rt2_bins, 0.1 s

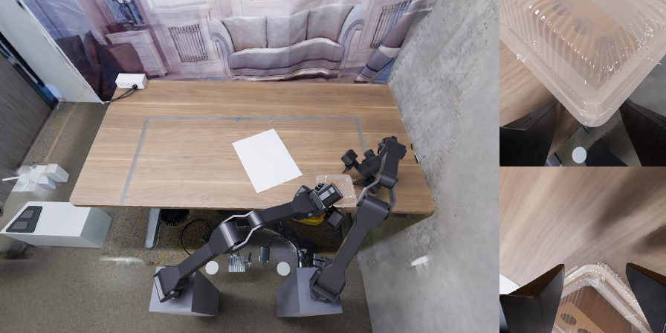R 415 -419 43, 14 35 -93, -66 -67 -35, 54. L 296 -297 33, 39 -46 -80, -69 -72 8, 53. Camera -97 -13 977, 51 0 -86, 1 -100 0

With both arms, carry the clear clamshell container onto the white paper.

0 127 129 127 128 128 128 114 129 127 127 128 128 128 114
